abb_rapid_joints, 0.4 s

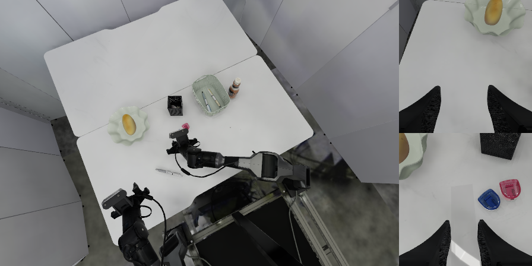R joints 56 135 -113 -31 49 76, 388 121 109, 57 16 -81, -1 -98 -20, 28. L joints 14 56 -39 -4 35 6, 265 367 221, 64 12 -76, 19 -98 0, 50. Camera 204 111 924, 21 -12 -97, -43 -90 2
T_ROB_R: MoveAbsJ [55.7,135.4,-113.5,-30.6,48.7,75.6], vmax, fine, tool0;
T_ROB_R: g_MoveTo 28.4;
T_ROB_L: MoveAbsJ [13.8,55.6,-38.8,-4.3,35.1,6.1], vmax, fine, tool0;
T_ROB_L: g_MoveTo 50.0;

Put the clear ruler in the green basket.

T_ROB_R: MoveAbsJ [40.4,128.4,-108.8,-18.9,46.5,52.9], vmax, fine, tool0;
T_ROB_R: g_MoveTo 0.0;
T_ROB_L: g_MoveTo 49.7;
